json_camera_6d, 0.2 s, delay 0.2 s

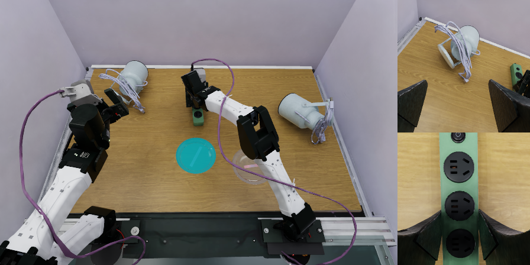R -10 -141 1066, -7 -27 96, 100 -6 5, 45. L -291 -96 751, -22 -77 60, 94 -33 -8, 83. Camera 854, 1 -53 -85
{"right": {"position": [-0.010, -0.141, 1.066], "rotation": [-0.043, -0.961, -0.274, 0.997, -0.059, 0.052], "gripper": 0.045}, "left": {"position": [-0.291, -0.096, 0.751], "rotation": [-0.265, -0.545, -0.796, 0.939, -0.334, -0.084], "gripper": 0.083}}

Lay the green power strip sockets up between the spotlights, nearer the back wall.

{"right": {"position": [-0.005, -0.152, 1.070], "rotation": [-0.005, -0.948, -0.319, 1.000, -0.014, 0.027], "gripper": 0.000}, "left": {"position": [-0.291, -0.097, 0.751], "rotation": [-0.265, -0.544, -0.796, 0.939, -0.334, -0.084], "gripper": 0.083}}
